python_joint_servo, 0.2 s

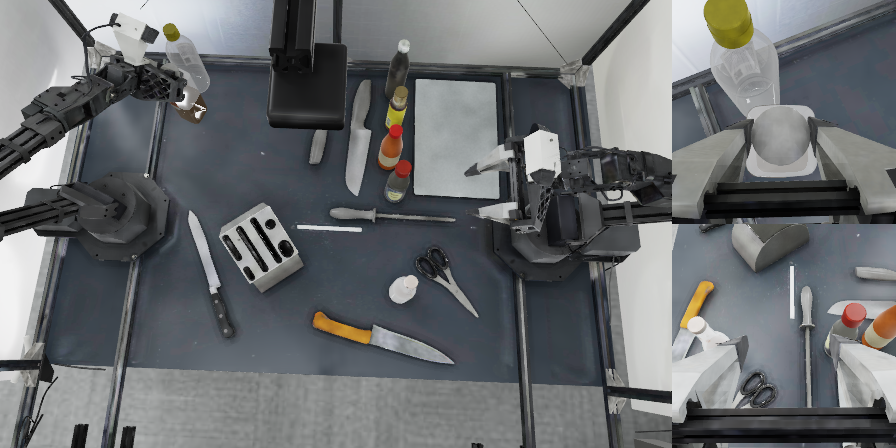R joints 0 -64 50 -2 48 2, 1 -244 298, -1 81 -58, 100 1 0, 62. L joints 67 -34 56 4 22 -3, 277 348 179, 65 -27 -71, -38 -92 0, 40. Camera -267 -27 1037, 26 1 -96, 5 -100 0
right.servo_j([-0.002, -1.115, 0.872, -0.031, 0.839, 0.041])
right.gripper.move(0.062)
left.servo_j([1.163, -0.586, 0.984, 0.069, 0.392, -0.058])
left.gripper.move(0.040)

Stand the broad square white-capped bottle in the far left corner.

left.servo_j([1.171, -0.581, 0.992, 0.065, 0.387, -0.054])
left.gripper.move(0.000)
